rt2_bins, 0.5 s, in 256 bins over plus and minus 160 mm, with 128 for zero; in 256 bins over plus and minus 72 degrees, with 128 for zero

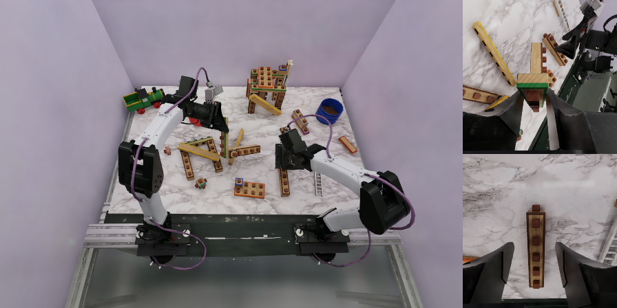R 268 -184 72, 50 0 -87, -2 -100 -1, 65. L 357 74 212, 14 -84 -53, -59 -50 63, 31. Camera -161 69 939, 48 -3 -87, -1 -100 2

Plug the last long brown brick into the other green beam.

0 122 124 98 126 131 128 64 128 128 128 128 128 128 255
